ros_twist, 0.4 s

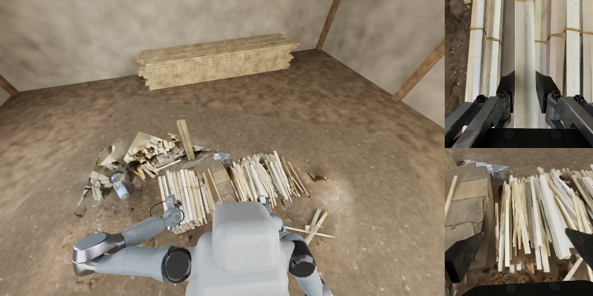R 424 -209 245, 81 12 -57, 14 -99 -1, 101. L 412 378 318, 61 20 -77, 31 -95 0, 23. Camera -67 44 1472, 63 -2 -78, -7 -100 -3

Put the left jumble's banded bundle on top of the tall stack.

right_twist: {linear: {x: 0.000, y: 0.000, z: 0.000}, angular: {x: 0.00, y: 0.00, z: 0.00}}
right_gripper: {position: 0.101}
left_twist: {linear: {x: 0.001, y: -0.004, z: -0.038}, angular: {x: 0.00, y: 0.00, z: -0.02}}
left_gripper: {position: 0.000}
